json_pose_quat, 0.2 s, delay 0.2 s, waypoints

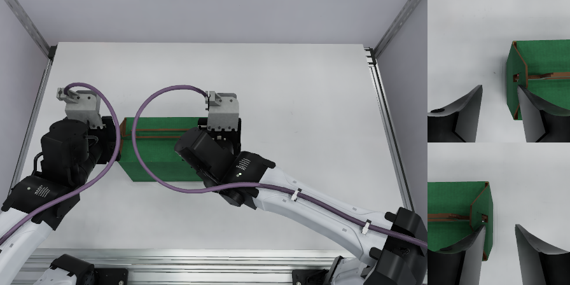R 312 -20 204, 85 -1 -53, -1 -100 1, 41. L 307 248 203, 85 0 -53, 0 -100 0, 41. Camera 1 -7 860, 42 0 -91, 1 -100 0
{"right": {"position": [0.312, -0.020, 0.204], "rotation": [0.008, 0.875, -0.001, 0.484], "gripper": 0.041}, "left": {"position": [0.307, 0.248, 0.203], "rotation": [0.000, 0.876, -0.002, 0.482], "gripper": 0.041}}

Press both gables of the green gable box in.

{"right": {"position": [0.310, -0.020, 0.204], "rotation": [0.006, 0.877, -0.002, 0.480], "gripper": 0.068}, "left": {"position": [0.307, 0.248, 0.202], "rotation": [0.003, 0.877, -0.002, 0.481], "gripper": 0.072}}
